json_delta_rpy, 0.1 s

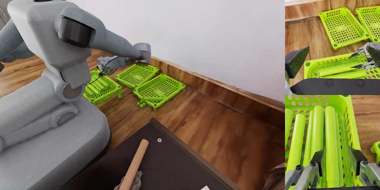R 326 244 166, 15 65 -75, 99 -10 12, 41. L 304 325 381, 79 -23 -57, -28 -96 -1, 101. Camera -249 -723 866, 58 49 -66, 64 -77 0

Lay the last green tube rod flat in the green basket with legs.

{"right": {"position": {"x": -1.1, "y": 0.6, "z": -1.0}, "grip": 0.41}}
